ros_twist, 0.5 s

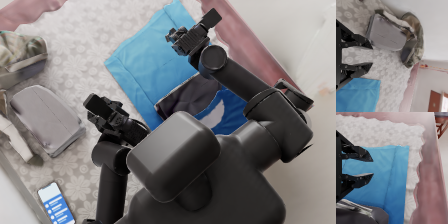R 418 -274 97, 32 2 -95, -94 -10 -32, 36. L 380 75 161, 61 20 -76, 31 -95 0, 41. Camera 54 25 1505, 13 -10 -99, -60 -80 0

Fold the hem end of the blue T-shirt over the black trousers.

right_twist: {linear: {x: 0.105, y: 0.001, z: -0.037}, angular: {x: 0.00, y: 0.01, z: 0.04}}
right_gripper: {position: 0.036}
left_twist: {linear: {x: 0.000, y: 0.000, z: 0.000}, angular: {x: 0.00, y: 0.00, z: 0.00}}
left_gripper: {position: 0.042}
